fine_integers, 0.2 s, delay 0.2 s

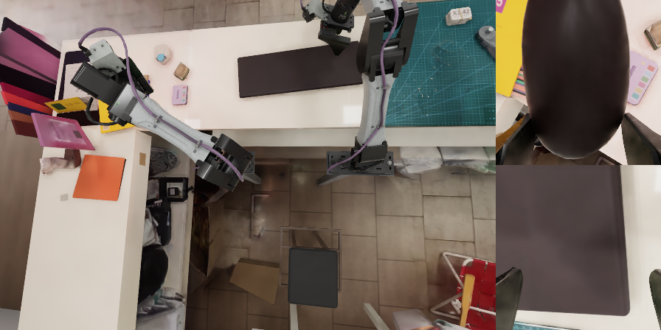R 410 -153 45, -17 28 -95, 98 -9 -20, 86. L 183 458 234, 66 47 -59, 51 -85 -11, 59. Camera -123 5 856, 13 16 -98, 3 -99 -16
40982,-15340,4534,-21029,-18720,-816,8622,18342,45769,23378,-24630,-6160,-11976,5857

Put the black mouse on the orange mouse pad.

40262,-16515,4932,-21077,-18667,-128,8692,17843,45578,23675,-24658,-6437,-11785,1751
